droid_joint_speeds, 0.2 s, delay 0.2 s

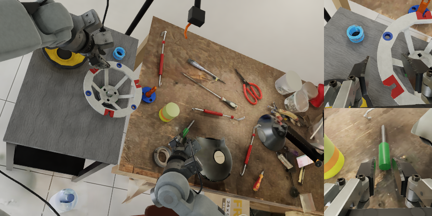R joints -58 45 -23 118 63 16 80, 429 -262 24, 73 -37 -57, -55 -82 -17, 25. L joints -26 -42 82 -87 -74 22 23, 577 89 110, 29 -57 -76, -87 -50 4, 41. Camera 82 235 926, 40 -37 -84, 11 -89 44

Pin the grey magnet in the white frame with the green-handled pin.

[-0.14, 0.10, 0.17, -0.06, -0.05, -0.09, -0.10, 0.74, 0.00, 0.00, 0.00, 0.00, 0.00, 0.00, 0.00, 0.58]
